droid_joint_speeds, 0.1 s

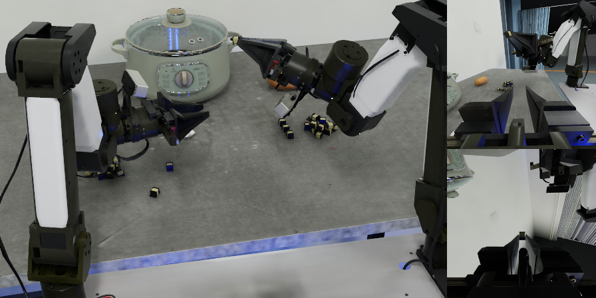R joints 28 95 32 87 -31 -156, 325 -38 270, 47 81 33, -88 43 20, 12. L joints -17 101 28 74 61 2, 291 49 158, 20 -98 0, -98 -20 -1, 26. Camera -756 208 748, 83 -16 -53, -19 -98 0

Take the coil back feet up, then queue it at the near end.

[-0.02, 0.01, 0.01, 0.00, -0.04, 0.13, 1.00, 0.00, 0.00, 0.00, 0.00, 0.00, 0.00, 0.70]
